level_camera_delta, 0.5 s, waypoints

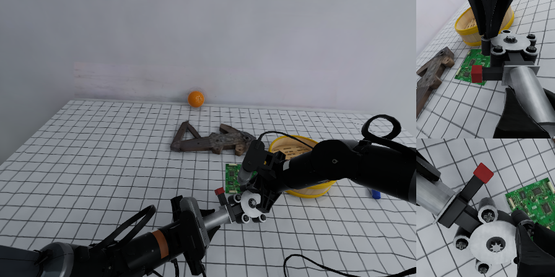R 127 399 267, -33 87 36, 44 -19 88, 11. L 25 423 188, 73 41 54, 36 45 -82, 29. Camera 512, 3 68 74, 100 -4 0

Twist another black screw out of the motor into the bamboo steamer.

R504493494517450480489 L500499500500500500471
